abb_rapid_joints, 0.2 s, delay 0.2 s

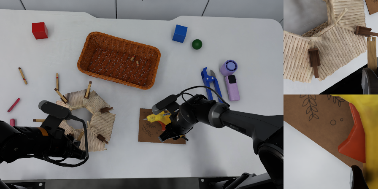R joints 31 96 -38 -2 36 -1, 198 -172 65, -2 3 -100, 55 -84 -3, 29. L joints -40 56 -32 -14 46 -8, 132 136 203, 17 -39 -91, -40 -87 30, 6. Camera 3 7 862, 38 -8 -92, -2 -100 7
T_ROB_R: MoveAbsJ [30.8,96.2,-37.5,-1.8,36.1,-0.9], vmax, fine, tool0;
T_ROB_R: g_MoveTo 29.0;
T_ROB_L: MoveAbsJ [-39.9,55.8,-32.0,-13.9,45.9,-8.1], vmax, fine, tool0;
T_ROB_L: g_MoveTo 6.1;

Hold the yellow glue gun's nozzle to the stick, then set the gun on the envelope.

T_ROB_R: MoveAbsJ [30.6,99.4,-36.2,-5.2,32.3,4.3], vmax, fine, tool0;
T_ROB_R: g_MoveTo 0.0;
T_ROB_L: MoveAbsJ [-44.6,51.8,-27.5,-3.1,45.9,-19.8], vmax, fine, tool0;
T_ROB_L: g_MoveTo 0.0;
